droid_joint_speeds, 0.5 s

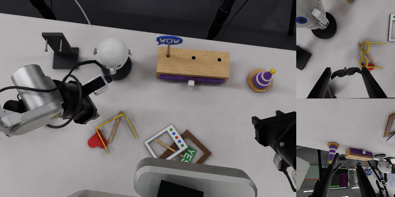R joints 5 -53 12 -121 -32 43 101, 311 -279 163, 56 21 -80, -36 93 -1, 53. L joints -35 57 -52 -102 -134 -50 -92, 300 213 88, 18 -21 -96, -76 -66 0, 73. Camera 129 11 934, 24 3 -97, 13 -99 0

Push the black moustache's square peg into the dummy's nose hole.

[0.19, 0.07, -0.02, -0.20, 0.15, 0.04, 0.04, 0.39, -0.14, -0.76, 0.31, 0.24, -0.75, -0.77, -1.48, 0.63]
